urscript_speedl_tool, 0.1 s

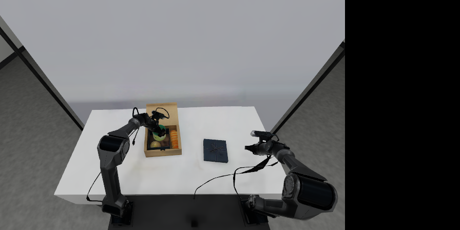R 437 794 404, 8 90 42, -98 1 17, 7. L -110 819 563, 29 91 29, -75 3 66, 85. Camera 966, -2 76 64, 100 3 0

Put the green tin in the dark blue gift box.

speedl(in_tool([0.000, 0.000, 0.000, 0.00, 0.00, 0.00]), a=5) # right
rq_move(237) # right
speedl(in_tool([-0.014, -0.016, 0.014, 0.00, 0.00, 0.00]), a=5) # left
rq_move(51) # left
